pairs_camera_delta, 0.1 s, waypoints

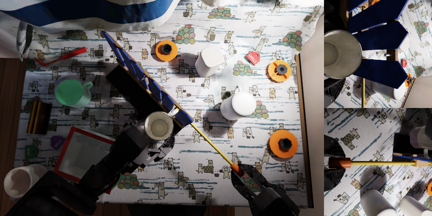R 217 180 552, -24 -33 91, 71 -70 -7, 20. L -5 49 553, 55 -41 73, 69 71 -12, 80. Camera 691, -1 -15 -99

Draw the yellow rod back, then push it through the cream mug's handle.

R: position x=+9 y=+12 z=+0 rotation rx=+1.5 ry=+2.0 rz=-0.3 grip=-5 | L: position x=+1 y=+0 z=+0 rotation rx=+0.0 ry=-0.2 rz=+0.9 grip=-41
